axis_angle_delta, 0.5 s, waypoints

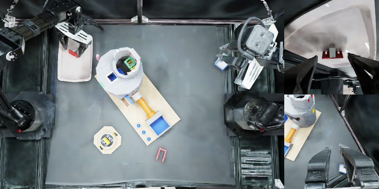R 173 -224 348, 40 56 -73, 89 -42 16, 15. L 285 299 28, -43 26 -86, -48 -88 -2, 61. Camera 7 6 846, 10 -2 -99, 0 -100 2

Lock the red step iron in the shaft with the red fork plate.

right position: 0.0 -0.1 0.0; rotation: 0.62 0.34 -0.71 0.3; gripper: 1.6
left position: -0.2 0.2 -0.5; rotation: -0.29 -0.68 -0.67 0.6; gripper: 5.8
